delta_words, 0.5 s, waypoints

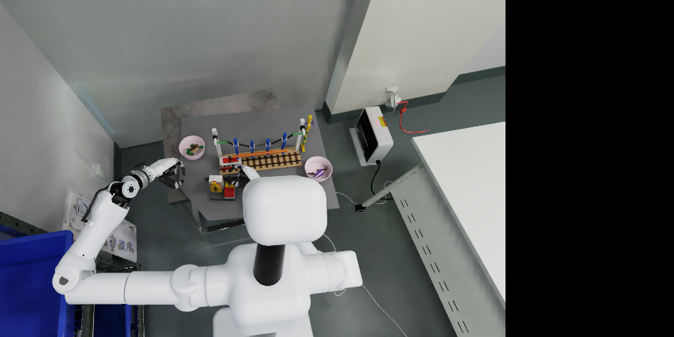R -120 1016 524, -100 -1 5, 5 -20 98, 37, tips -39 122 190, -44 176 207, -50 121 152, -70 125 143, -91 131 136. L -281 922 472, 64 76 -3, 5 0 100, 19, tips 22 101 201, 22 156 213, 33 118 159, 55 122 155, 77 127 151. Camera 1124, -2 88 48, 100 2 0

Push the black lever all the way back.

R right 2 down 4 away 25 tipnear 6 open 6t500501500i500500500 L tipaway 0 open 7t500500500i500500500
